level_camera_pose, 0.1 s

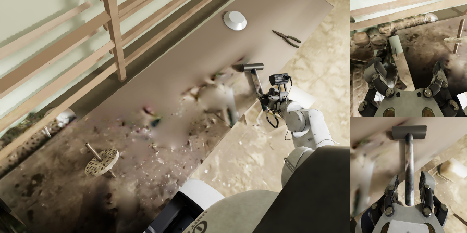R 515 821 432, -15 65 74, 98 0 20, 55. L -294 691 -142, -43 54 72, 85 -1 52, 120. Camera 856, 13 93 34, 99 -14 0
R629705358485565574598500520055 L427673214457554572585499552120

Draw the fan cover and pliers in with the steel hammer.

R630705353485561578598500519055
